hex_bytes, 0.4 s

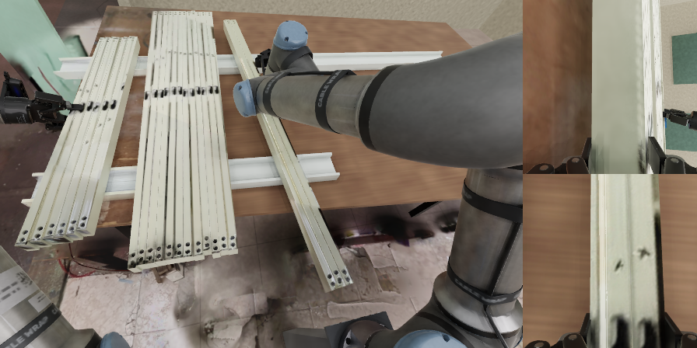R 77 590 644, -8 97 25, 96 0 28, 60. L -518 596 566, 88 33 35, 34 -94 4, 52. Camera 657, 9 84 53, 99 -10 0

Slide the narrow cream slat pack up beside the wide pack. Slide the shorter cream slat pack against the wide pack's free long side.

A8F65D8477C87F28ACC3D5CE88B8DB80D83A7ECD6F
